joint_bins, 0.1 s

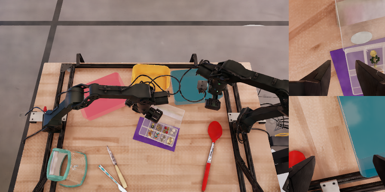R joints -34 75 58 -73 1 -22, 117 -296 141, 1 0 -100, 98 -22 1, 70. L joints 8 132 111 -69 -1 -50, 58 19 70, 2 -1 -100, -54 -84 -1, 29. Camera -294 14 1052, 41 0 -91, 0 -100 0

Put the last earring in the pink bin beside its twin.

128 128 128 128 128 128 225 139 113 109 132 126 126 95
